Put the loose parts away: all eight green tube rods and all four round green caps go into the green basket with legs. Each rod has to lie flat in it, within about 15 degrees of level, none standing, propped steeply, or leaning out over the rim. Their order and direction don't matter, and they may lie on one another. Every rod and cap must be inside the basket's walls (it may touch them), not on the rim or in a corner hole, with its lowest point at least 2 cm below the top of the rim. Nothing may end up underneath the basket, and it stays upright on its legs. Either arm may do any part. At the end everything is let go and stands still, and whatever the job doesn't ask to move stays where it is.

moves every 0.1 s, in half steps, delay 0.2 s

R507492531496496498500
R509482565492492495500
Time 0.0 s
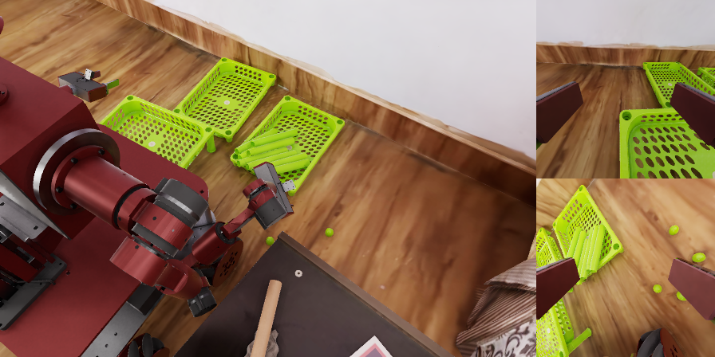C555 R510743405528583549538537415092e447736340 L343737534549533581586499448092e268736410

R516474598483482492500
R521466623475472489500
R522468635473468489487
R520476637471466491487
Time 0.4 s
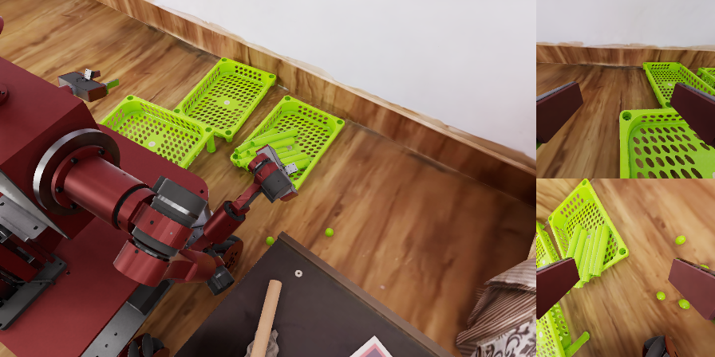C555 R514739424527587541549524416092e458732355 L343737534549533581586499448092e268736410

R510490634471466493484
R500498635473468493486
R482506635479476492484
R464514629485484492486
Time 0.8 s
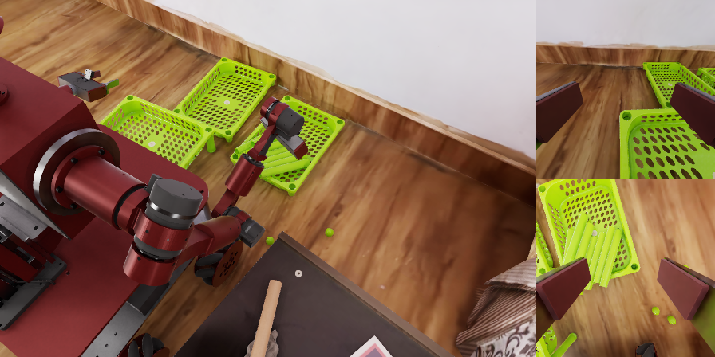C555 R517737452524593526569502428066e470719378 L343737534549533581586499448092e268736410

R443526621489490493484
R430534611491496491486
R419546602495504489500
R416556594499508490500
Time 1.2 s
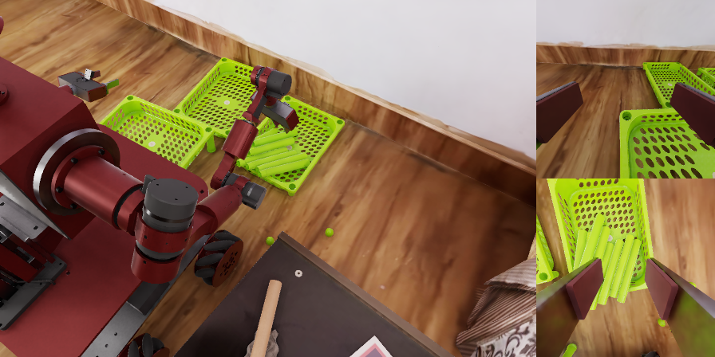C555 R507743478529594518573491432039e467706394 L343737534549533581586499448092e268736410

R426572573503510488500
R436592552503514486500
R457578522503508492500
R477562494
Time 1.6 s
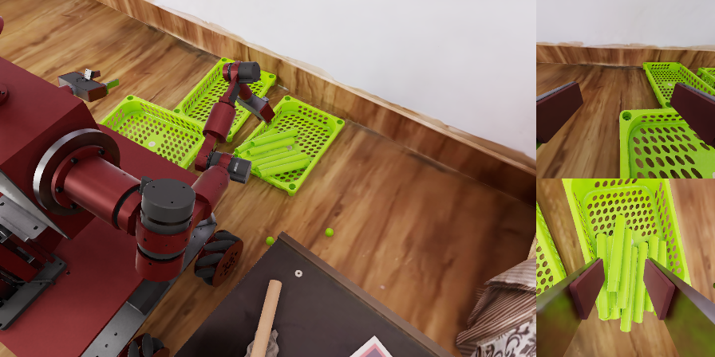C555 R494757493538591517565486425039e459699402 L343737534549533581586499448092e268736410

R491532493
R494508497
hold
hold
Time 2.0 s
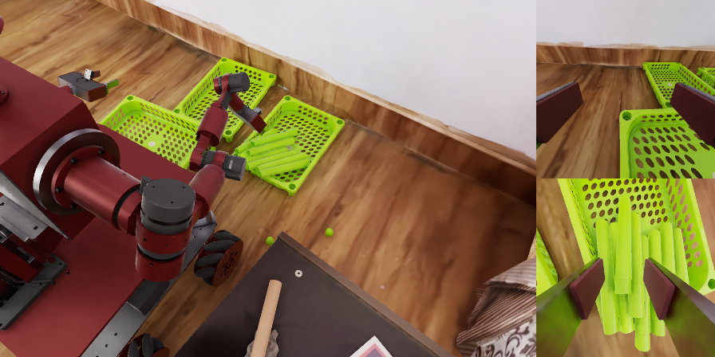C555 R489767493540590516563485424039e455699402 L343737534549533581586499448092e268736410

hold
R491522491498500498500
R484544478
R486540480
R491532487
R495526491
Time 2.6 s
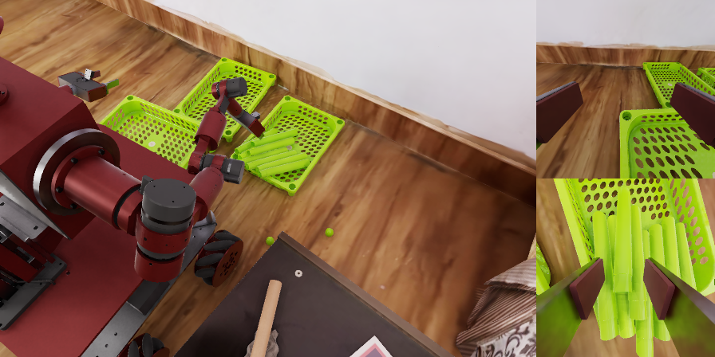C555 R488773491541590516563484424039e454701401 L343737534549533581586499448092e268736410

R497522492
R495520493
R495520493
R496512496498500502461
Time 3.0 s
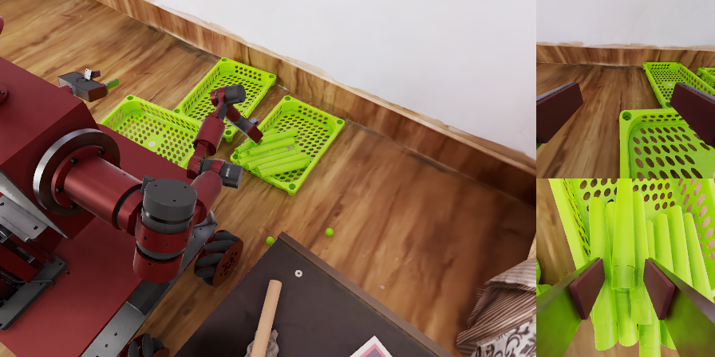C555 R486778489541590516563484424039e453703399 L343737534549533581586499448092e268736410

R498504498498500502461
R500500500500500500478
R500500500500500500478
R500500500500500500478
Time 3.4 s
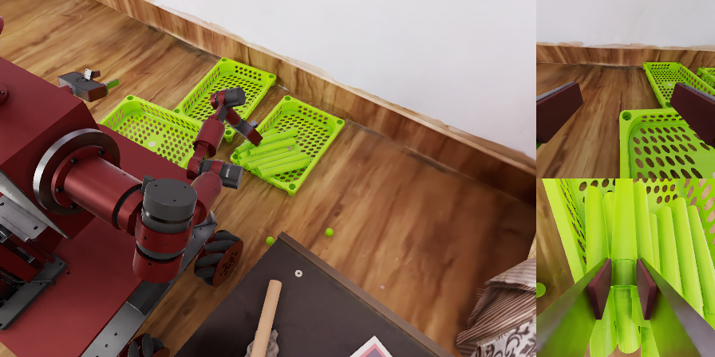C555 R486780488541590515563484424023e453704399 L343737534549533581586499448092e268736410

R500480502
R500460500
R498438500504500500490
R498422500506498501490
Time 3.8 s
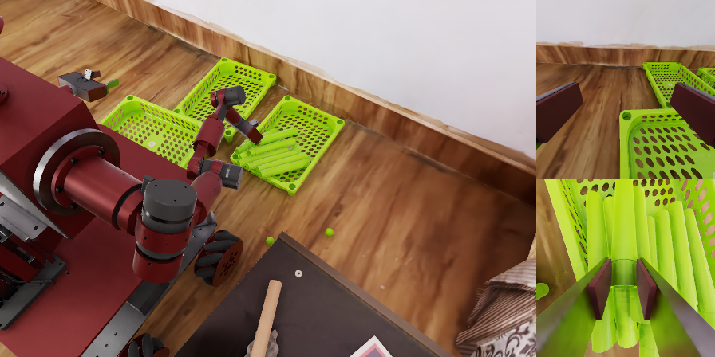C555 R487776488542590515563484424023e453704398 L343737534549533581586499448092e268736410

R498428502506498501490
R496442502506500503490
R498468500
R498494500e490502497
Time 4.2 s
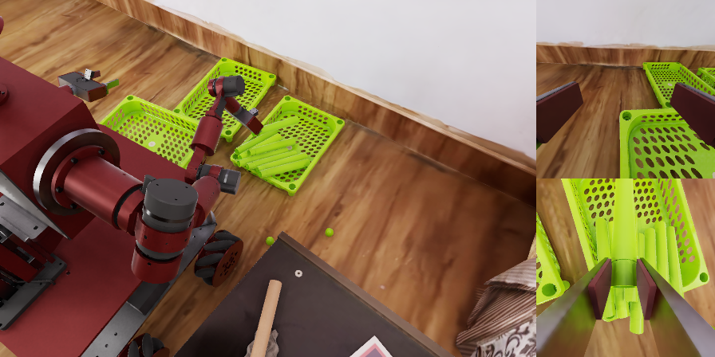C555 R487762488541589519564487424023e451706397 L343737534549533581586499448092e268736410

hold
hold
hold
hold
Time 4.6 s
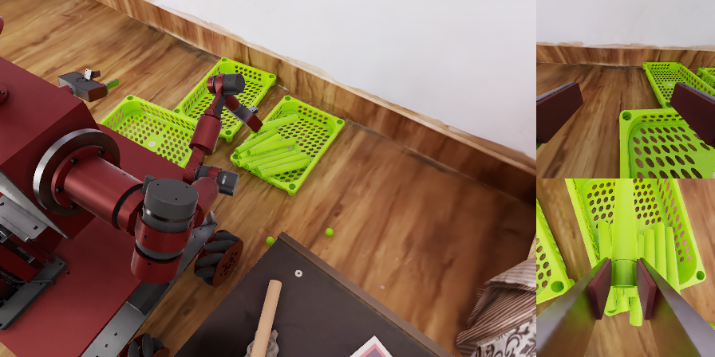C555 R486760488540589520563488424023e450706396 L343737534549533581586499448092e268736410

R478492502496484504490
R453486503491468509490
R431480505489454513490
R417478505486442517490
R411478507488438517490
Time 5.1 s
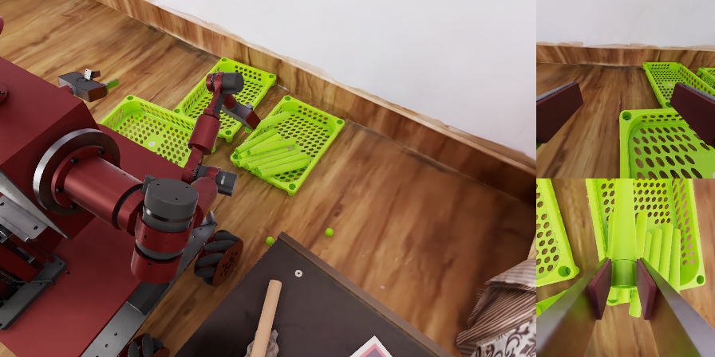C555 R480758489533592522577487437023e449706396 L343737534549533581586499448092e268736410

R413478509492436515490
R410480511497436514490
R408480510501436514490
R410482513506434515490
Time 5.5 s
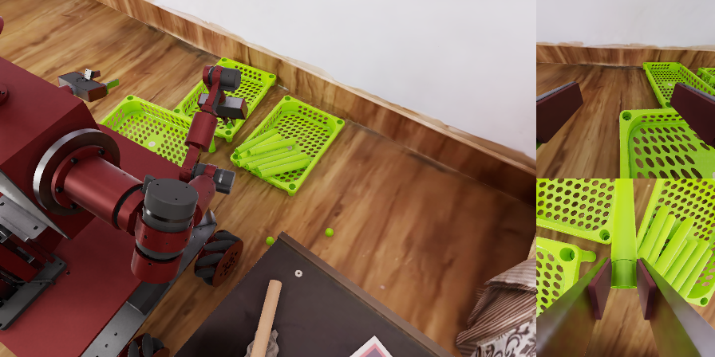C555 R458753490507597525599495488023e448705397 L343737534549533581586499448092e268736410

R412482515509434513490
R414484515513438513490
R416486517516438516490
R419500520522440516490
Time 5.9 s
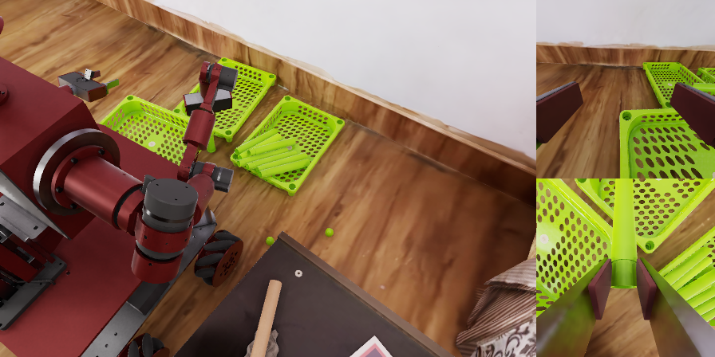C555 R438749493484594529592504538023e447704398 L343737534549533581586499448092e268736410

R421510520526440517490
R432542517531444515490
R440572514532448517490
R457596508527464515490
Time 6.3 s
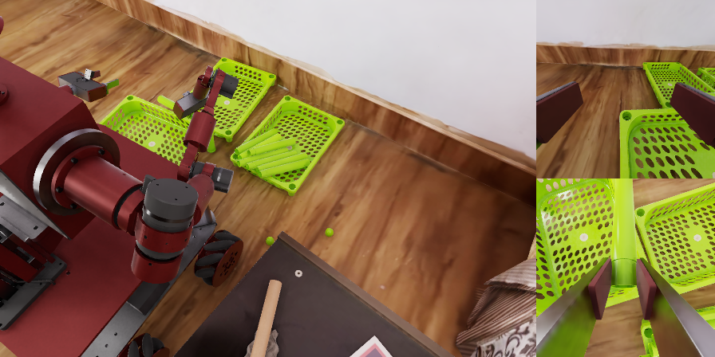C555 R421752498458584534564501577023e447705397 L343737534549533581586499448092e268736410

R476612503519476510490
R488588501509486507490
R496560500504496504490
R500540500
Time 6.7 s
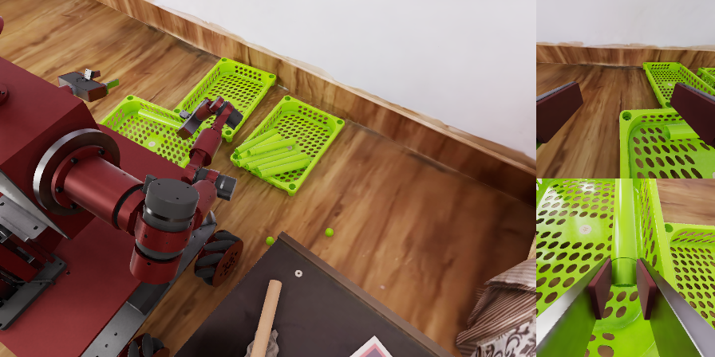C555 R415772499444576535546493589023e449707395 L343737534549533581586499448092e268736410

R500530498
R500514500
hold
hold
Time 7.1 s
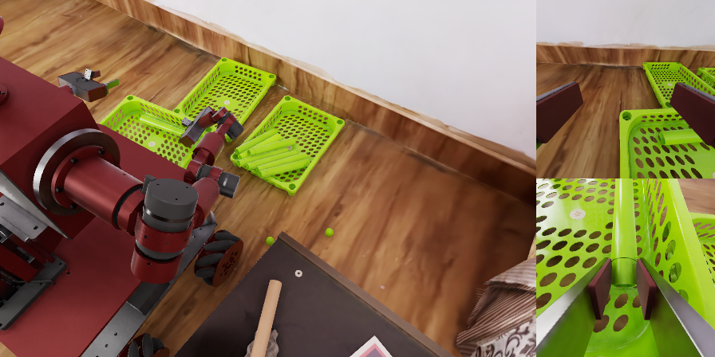C555 R414780499443574535545492589023e451706396 L343737534549533581586499448092e268736410

hold
hold
R500500502500500500518
R500500500500500500518
R500500500500500500511
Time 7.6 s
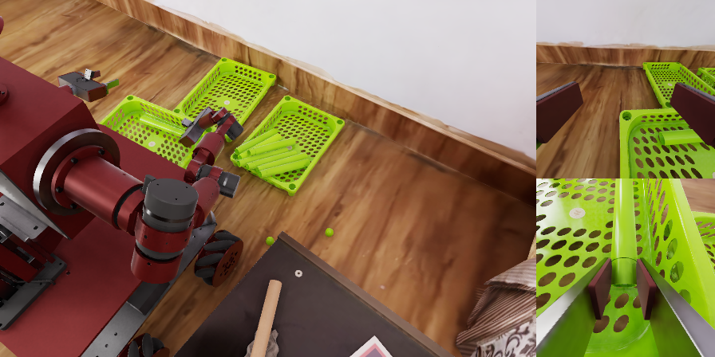C555 R414780499443574535545492589029e451706397 L343737534549533581586499448092e268736410

hold
hold
hold
R508470497498502500500
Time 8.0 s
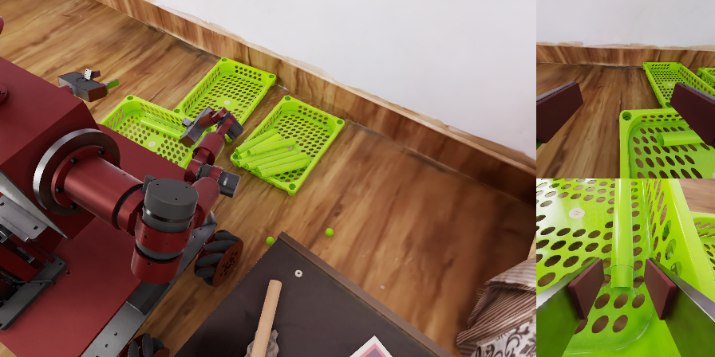C555 R415780499443574535545492589040e451706396 L343737534549533581586499448092e268736410

R519438494494504499500
R543424494478520498500
R565416497464538496500
R579436496460546496500
R585460493458550496500
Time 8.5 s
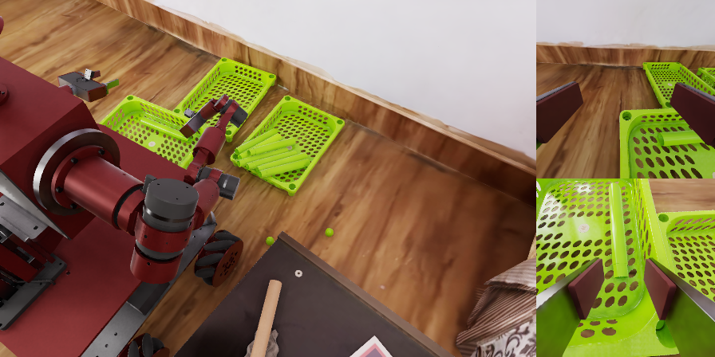C555 R423764498449580532560506580040e452706397 L343737534549533581586499448092e268736410

R590478487460554494500
R592486484462556494500
R596492482466558494500
R598496482471560493500
